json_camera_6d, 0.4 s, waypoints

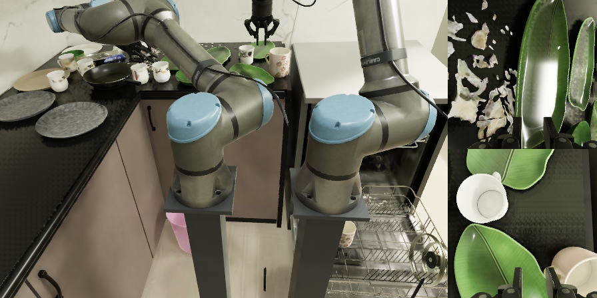R 150 -430 1261, 7 68 73, 99 4 -13, 26. L -313 -404 1397, 79 39 48, 60 -67 -44, 24. Camera 1393, -5 -80 -60
{"right": {"position": [0.150, -0.430, 1.261], "rotation": [0.120, -0.733, 0.670, 0.990, 0.041, -0.133], "gripper": 0.026}, "left": {"position": [-0.313, -0.404, 1.397], "rotation": [-0.148, -0.629, 0.763, 0.598, -0.672, -0.438], "gripper": 0.024}}

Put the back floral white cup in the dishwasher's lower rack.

{"right": {"position": [0.127, -0.472, 1.324], "rotation": [0.096, -0.734, 0.673, 0.993, 0.026, -0.113], "gripper": 0.026}, "left": {"position": [-0.313, -0.404, 1.397], "rotation": [-0.147, -0.628, 0.764, 0.597, -0.672, -0.438], "gripper": 0.024}}
